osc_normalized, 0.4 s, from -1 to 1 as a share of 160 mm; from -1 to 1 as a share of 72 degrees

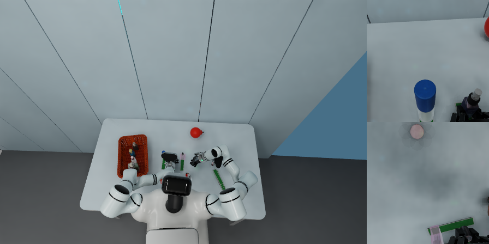R 346 -93 88, 15 41 -90, -94 35 1, 12. L 398 38 26, 67 -5 -74, -8 -100 0, 16. Camera -183 -34 1470, 52 0 -85, 2 -100 1

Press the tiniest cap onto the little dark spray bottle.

[0.240, 0.557, 0.089, 0.000, 0.000, 0.000, 1.00, 0.000, 0.000, 0.000, 0.000, 0.000, 0.000, 1.00]
